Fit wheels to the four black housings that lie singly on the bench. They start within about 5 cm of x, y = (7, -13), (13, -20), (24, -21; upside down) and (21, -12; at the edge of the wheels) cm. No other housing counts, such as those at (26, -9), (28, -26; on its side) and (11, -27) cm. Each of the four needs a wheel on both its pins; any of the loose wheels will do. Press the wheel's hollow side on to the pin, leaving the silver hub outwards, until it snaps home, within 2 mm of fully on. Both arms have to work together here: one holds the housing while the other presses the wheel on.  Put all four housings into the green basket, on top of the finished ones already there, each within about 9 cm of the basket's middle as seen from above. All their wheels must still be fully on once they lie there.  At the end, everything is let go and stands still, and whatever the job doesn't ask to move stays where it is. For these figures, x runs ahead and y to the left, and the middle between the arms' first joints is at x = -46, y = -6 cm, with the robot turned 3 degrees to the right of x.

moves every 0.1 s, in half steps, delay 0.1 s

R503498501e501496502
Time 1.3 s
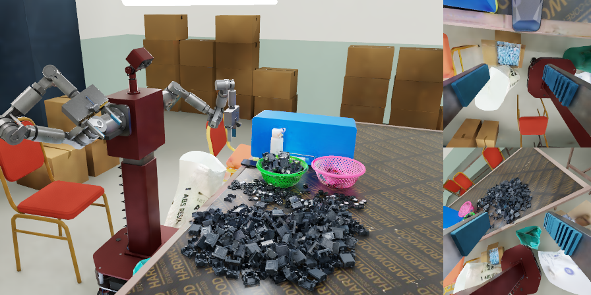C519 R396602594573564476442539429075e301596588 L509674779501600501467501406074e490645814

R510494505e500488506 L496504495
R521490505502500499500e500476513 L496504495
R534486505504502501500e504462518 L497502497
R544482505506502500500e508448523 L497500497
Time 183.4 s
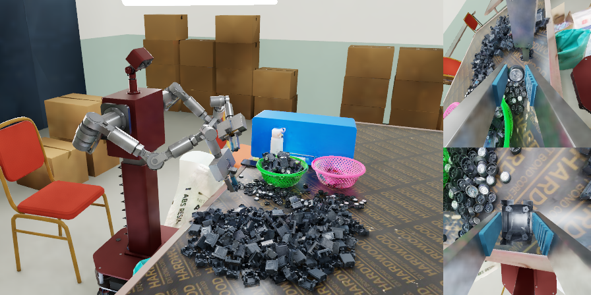C519 R511691663544590505449530419040e427648629 L512660697512559420418551525023e486655805

R508454523559584498490e495512510
R510452522561584499490
R509456520558580502490 L499508485
R509458520556576503490 L500516470499500503490
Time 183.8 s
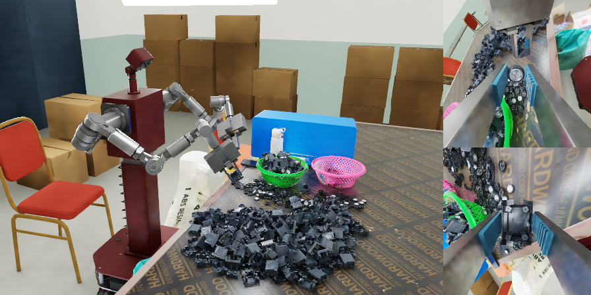C519 R513681667551585514416553486040e426651633 L512661696512559420418551525023e486656803

R505470515541554502490 L497528450495500504490
R502480512527532503490e502498493 L497538433496498506490
R502492506513516502490e506490475 L497536439
L499530451499500503490
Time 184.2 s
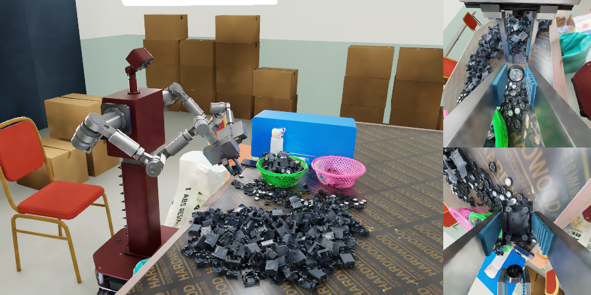C519 R514676671555582518417551522040e426652637 L511668685511558419416548523023e484659797

L500520470
L500510483
Re504492482 L501504491
Re504492482
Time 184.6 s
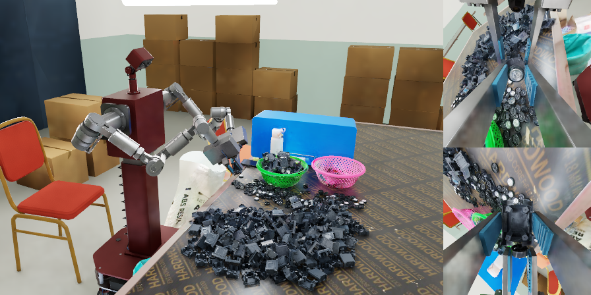C519 R513676672554582518416550523040e426651635 L512671680510557419415548523023e483660793

hold
hold
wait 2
L498500501500502500490
L499502498
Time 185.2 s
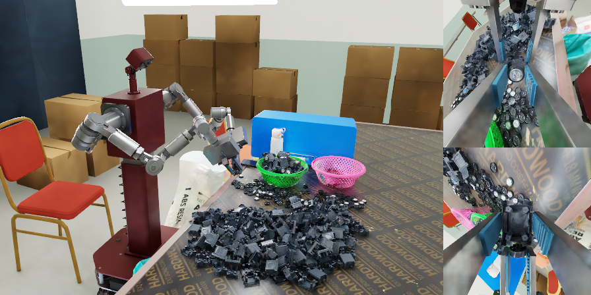C519 R513676671554582518417550523040e426651633 L512671680510557419416548523023e483660792

L500502494501504502490
L500506489
L501510485
L501512485
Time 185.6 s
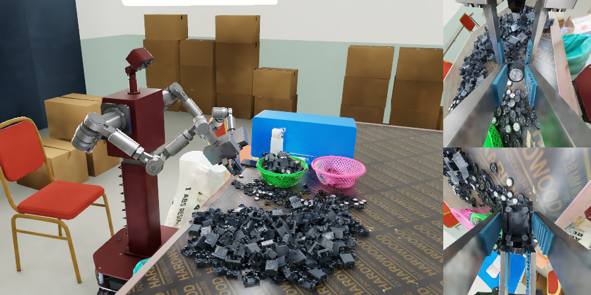C519 R513676671554582518417550522040e426651633 L512672678508557419416547525023e483659791

L499510485
L499506492
L500500500
hold
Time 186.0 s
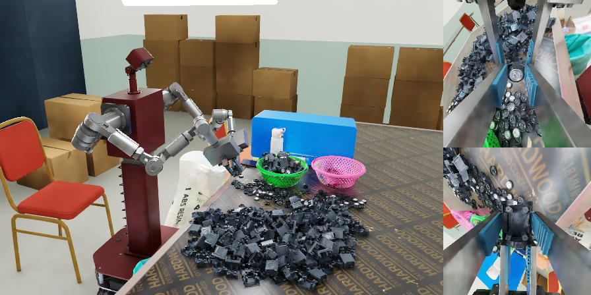C519 R513677670554582517416550523040e426651632 L512674676508557418416547525023e483659790

L499498504
L501498502
hold
hold
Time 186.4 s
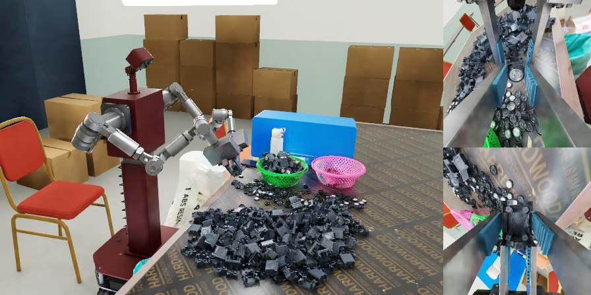C519 R513677670554582518416550523040e426651632 L512673676508557418416548525023e483659790

hold
L500500500502500499514
L498500501502500499512
L501500502500500500508
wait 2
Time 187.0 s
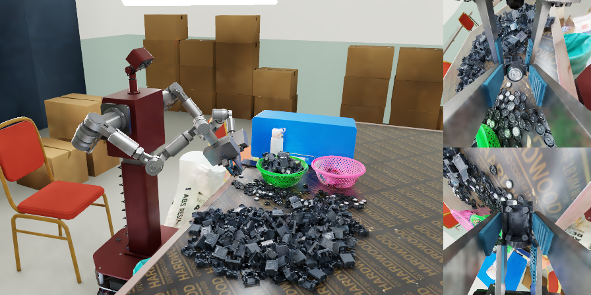C519 R513677670554582518416550523040e426651632 L512674676508558419416547526034e483659790

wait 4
L498494507
L497488516
L501492538508494505500
Re504492482 L504498558514490510500
R500500500494484496490e503490467 L514524574530480519504
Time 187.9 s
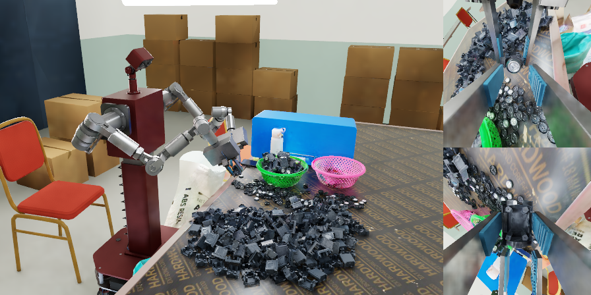C519 R513676672554582519417550523040e426651631 L511672684509562422413543525034e485656792

R501498497487468492490 L518548587546470528500
R501498497474444482490 L522556590550464527500
R501498502465420472490 L523562594552462526500
R500502500461412467490 L521562594554458525500
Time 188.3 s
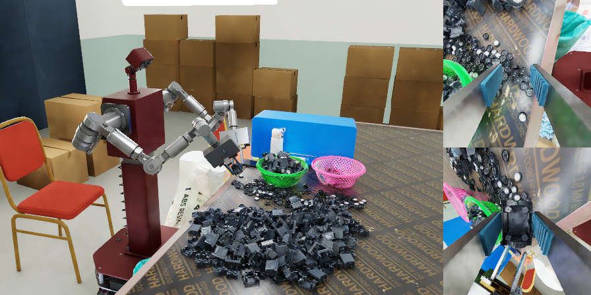C519 R513676672555579527425561476040e425650622 L516684704509588453402516510038e489648791

R499500498459410462490 L521560594555456523500
R498500501459412457490 L519558582548462515500
R500500500458412454490 L516558575543464512500
R499500498458416449490 L510550545526478508500
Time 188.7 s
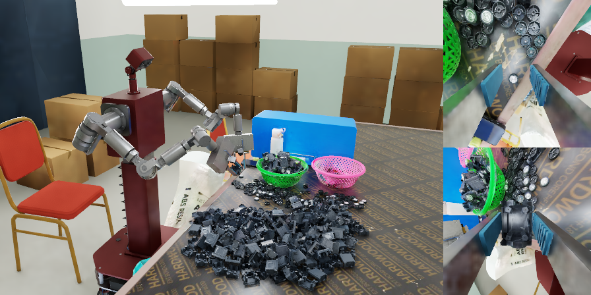C519 R514676672556571542485559421040e422650611 L519697723504599490402503482038e491643785

R501498497460418447490 L506544523514490503500
R502500499458420443490 L503530509506494500500
R500500500459422440490 L498520501e489520493
R498500501460424436490 L497510499e491516493
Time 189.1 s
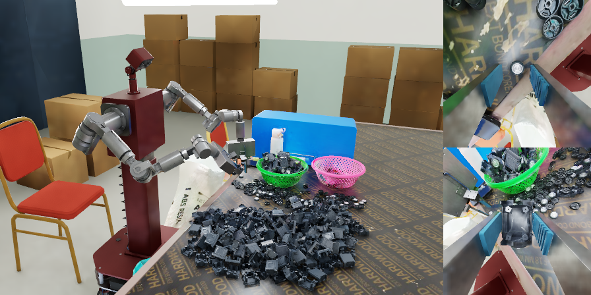C519 R514674672555562556558520421040e419651603 L520704726504600497403504477038e490643782

R500500500462430435490
R500500500479460461490
R500498500481462460490
R499500503468444439490
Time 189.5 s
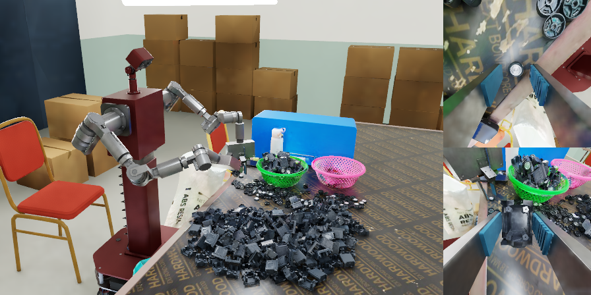C519 R514674673553554566584475453040e417653601 L520704726504600497403503477038e489645782

R499500503477458453490
R500500500487474469490
R500500500495488485490
hold
